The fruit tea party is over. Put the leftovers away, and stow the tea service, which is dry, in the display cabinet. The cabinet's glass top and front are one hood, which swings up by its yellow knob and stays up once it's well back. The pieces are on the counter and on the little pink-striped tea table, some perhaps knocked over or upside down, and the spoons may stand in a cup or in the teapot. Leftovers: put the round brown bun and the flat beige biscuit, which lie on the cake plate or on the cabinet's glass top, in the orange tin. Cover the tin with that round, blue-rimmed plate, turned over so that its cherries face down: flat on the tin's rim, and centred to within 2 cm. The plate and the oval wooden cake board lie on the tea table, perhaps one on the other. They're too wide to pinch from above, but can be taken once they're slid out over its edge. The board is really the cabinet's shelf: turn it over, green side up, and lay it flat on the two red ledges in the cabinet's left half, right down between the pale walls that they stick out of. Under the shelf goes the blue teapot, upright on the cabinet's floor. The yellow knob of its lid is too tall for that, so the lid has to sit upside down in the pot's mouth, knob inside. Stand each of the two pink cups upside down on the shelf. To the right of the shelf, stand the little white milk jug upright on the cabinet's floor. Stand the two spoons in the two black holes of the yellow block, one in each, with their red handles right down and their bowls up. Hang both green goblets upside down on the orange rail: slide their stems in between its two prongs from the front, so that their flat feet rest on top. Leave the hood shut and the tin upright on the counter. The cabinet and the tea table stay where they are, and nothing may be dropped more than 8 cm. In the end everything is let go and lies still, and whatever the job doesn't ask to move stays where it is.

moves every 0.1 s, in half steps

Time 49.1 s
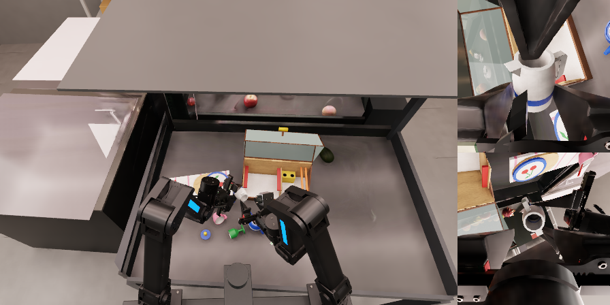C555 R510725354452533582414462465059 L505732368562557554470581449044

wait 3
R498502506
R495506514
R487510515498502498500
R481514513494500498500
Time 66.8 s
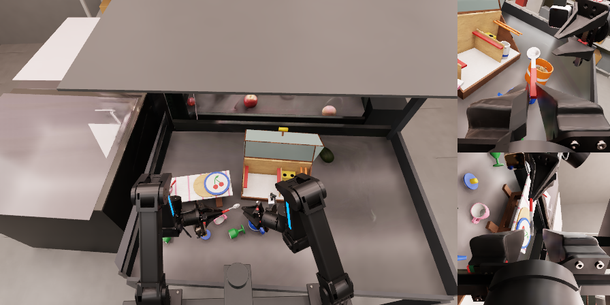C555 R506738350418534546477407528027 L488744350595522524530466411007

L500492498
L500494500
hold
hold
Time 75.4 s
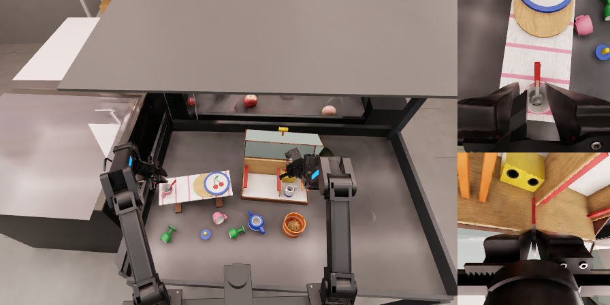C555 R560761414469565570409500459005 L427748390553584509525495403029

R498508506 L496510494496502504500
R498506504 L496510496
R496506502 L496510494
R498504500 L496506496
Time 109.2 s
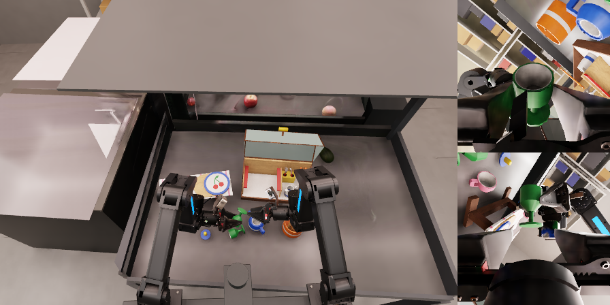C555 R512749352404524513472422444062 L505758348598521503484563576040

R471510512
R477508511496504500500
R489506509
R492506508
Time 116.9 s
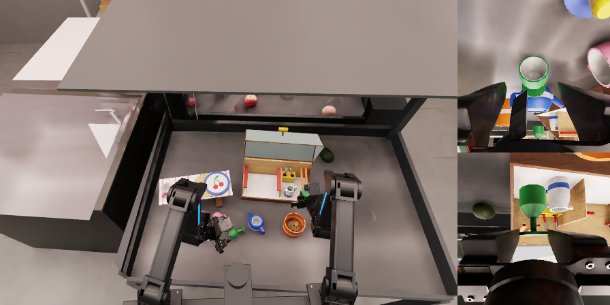C555 R578768385493551586400499492042 L491790344561576525463499593061

R503504514494500504490
R501502520
R500502530
R498500538
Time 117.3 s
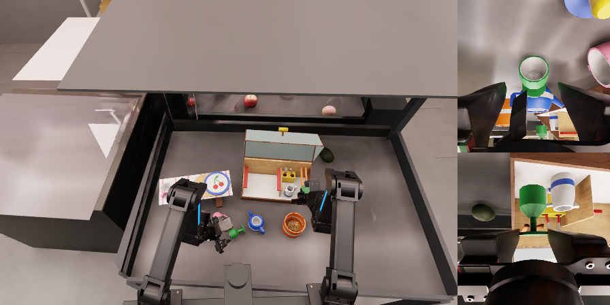C555 R579769389493552585400498492042 L491790344561576525463499593061

R500500542
R502500542
R502502542
R502502538
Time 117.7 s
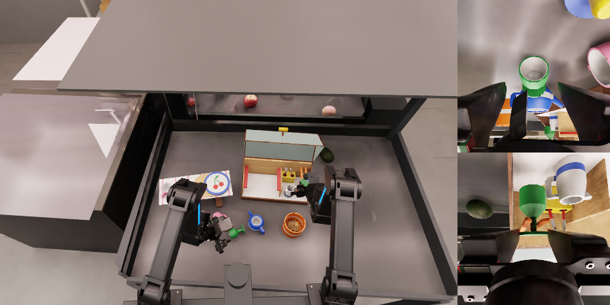C555 R579768398493552585400498492042 L491790344561576525463499593061

R501502524
R499504518
R499504518
R499502520
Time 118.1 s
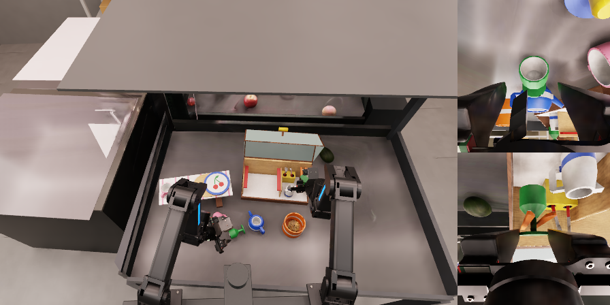C555 R579768402493552585400498492042 L491790344561576525463499593061

R499504516
R499506510
R500510506
R500514506
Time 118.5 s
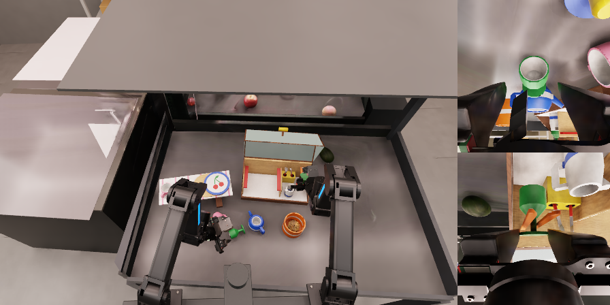C555 R580769405493552585400498492042 L491790344561576525463499593061

R498514506
R498510502
R498508502
R498506500
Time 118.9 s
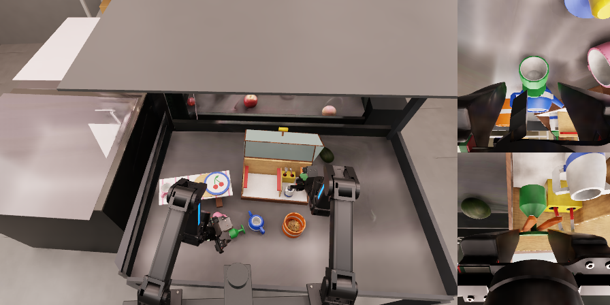C555 R580770405493552585400498493042 L491790344561576525463499593061

R498504500
R498502500500498502514
R498502500500498502511
R498502500500498502507
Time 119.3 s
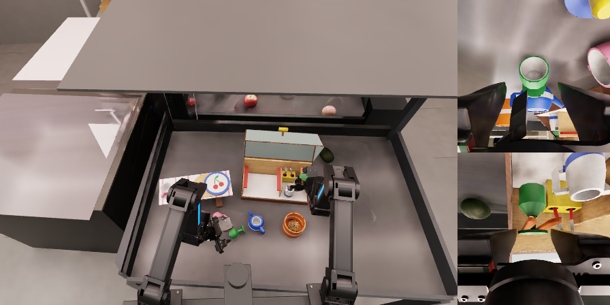C555 R579770405492552585400498492051 L491790344561576525463499593061

hold
hold
hold
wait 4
R502494498 L504504502
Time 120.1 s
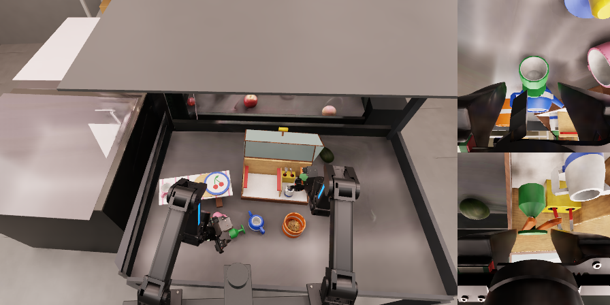C555 R579771405492552585400497492051 L491790344561576525463499593061

R502486498 L508510504
R502472494 L516522507
R502460494 L520532503496498498500
R502452492498500502500 L524534505
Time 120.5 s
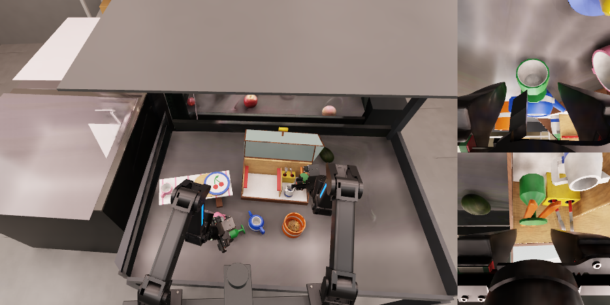C555 R580765404491552585400497492051 L495794345561575524464499593061

R501450490494500504500 L526534507
R491460481483496515500 L522528507
R481472475473492525500 L516522503
R468480460466490530500 L506512502
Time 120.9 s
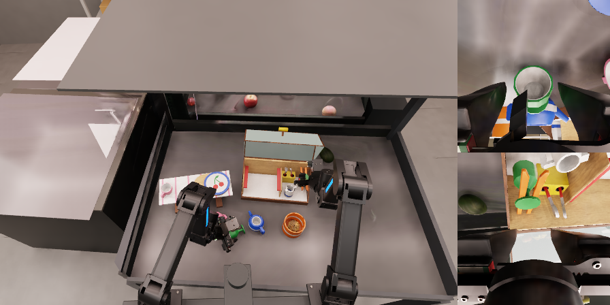C555 R578757401484559579401486490051 L498798347561575524464500593061

R457484450466490530500 L500506500
R445486441468490530512 L498504498498498500465
R441484439468492528512 L498504498498498500465
R452488453477494521507 L498504498498498500478
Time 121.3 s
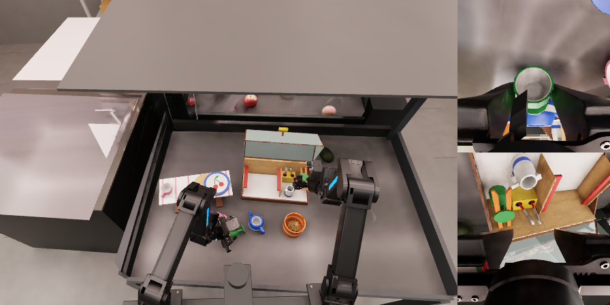C555 R569754392468569565406467490062 L499798347561575524464500593039

R452488455479494519500 L498504498498498500488
R449488447479494519500 L498504498498498500488
R447486449479492519500 L498504498498500500488
R447486449479492521500 L498504498
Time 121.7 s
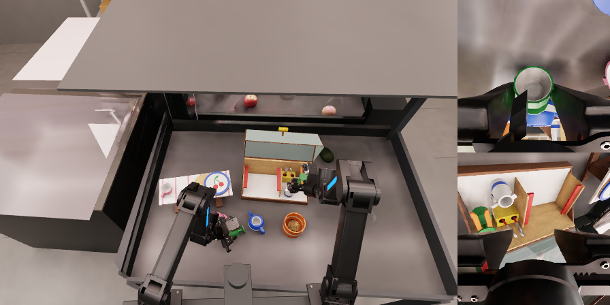C555 R561751383458572555411455491062 L499798347562575524463501593040

R445486445479494521500 L498504498
R443486445479494521500 L498504498
R443488447479494519500 L498498498
R443488445479494521500 L498492498
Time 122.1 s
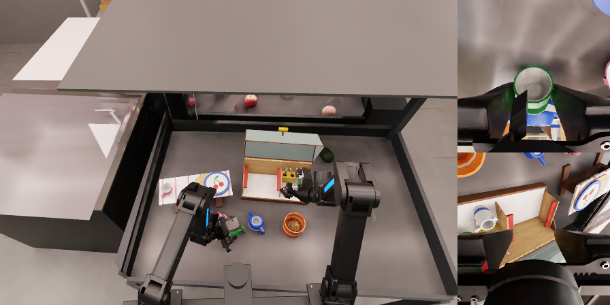C555 R550749373447573544418443495062 L499798347562575524463501593040

R443488447479494519500 L498490498
R443488447479492521500 L498478500
R441488447477492521500 L500466502
R449490451479494519500 L504462506
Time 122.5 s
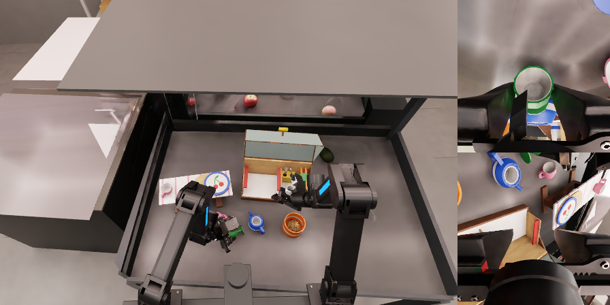C555 R540747364436570531426432501062 L498796346560577523463502593040

R445492451479494521500 L507446510499504482490
R441492449475494525500 L510430507494508470490
R452492459481494521500 L514438505496508470490
R460496466479494519500 L518432503496510470490
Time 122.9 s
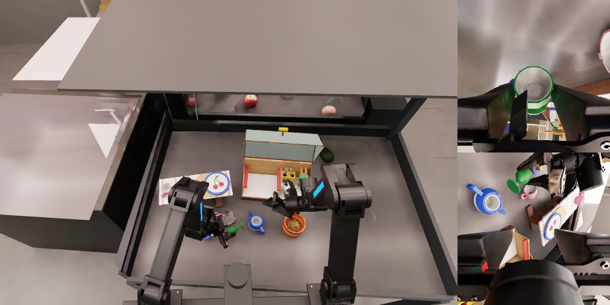C555 R531746356426564520436424508062 L498787347570569519464510593040

R460498468477494521500 L524420499494512468490
R463498472481494519500 L524424503496512470490
R473498481483494517500 L522426503496510470490
R479498489485494515500 L518428501492510470490
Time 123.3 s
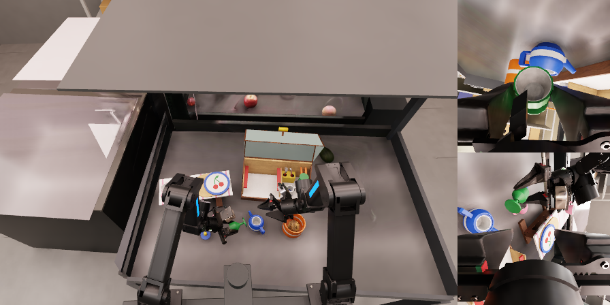C555 R525747352419558511444419516062 L501776347581558512472520594040

R481498489487494513500 L520426501494510470490
R487498489491496510500 L514446503497508478490
R490498493494498506500 L512454501497506482490
R492498496496498504500 L510456501497506484490
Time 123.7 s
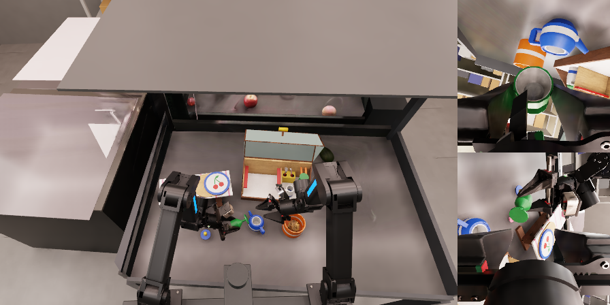C555 R523747351416554506448417520062 L503768347587549508477526594040

R494498496496498504500 L512454503499506482490
R494498496 L510460503499506484490
R496498496498498504500 L508464502499504486490
R496498498 L508466504501504488490
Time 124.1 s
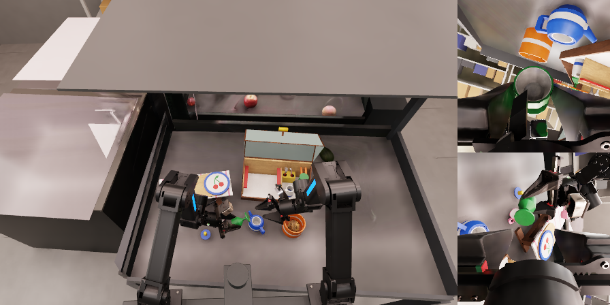C555 R522747351415552505450416521062 L504764347590544505480530593040

R496498498498498504500 L508466504501504488490
R496498498 L508472502503504488490
L506472504503504490490
L504472504503504490490
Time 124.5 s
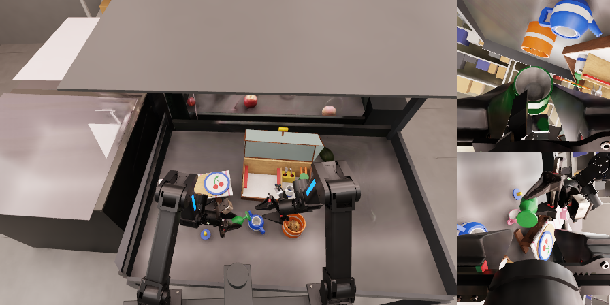C555 R522747351414551505451416521062 L504762347591541504481532593040

L504476504503504490490
L504480504502502492490
L504482504504502494490
L504482504504502494490
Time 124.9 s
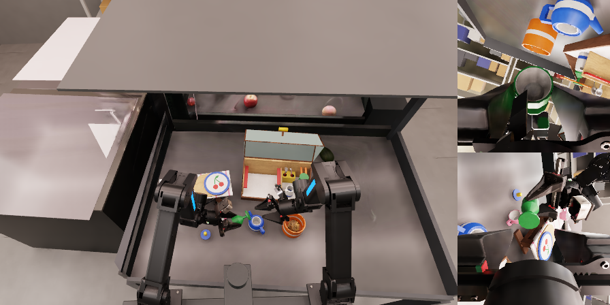C555 R522747350414551504451416521062 L504761347592540504482532593040

L504484502504502494490
L504486502502502496490
L502492500
L500496500
